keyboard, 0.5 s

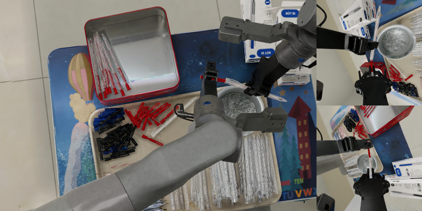R 194 1082 207, -36 89 -28, 22 37 90, 9. L 102 1073 224, 5 81 58, -15 58 -80, 6. Camera 1198, 0 99 15, 100 0 0

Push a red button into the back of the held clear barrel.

R> x9 L> d3 r1 w1 e3 j2 x6
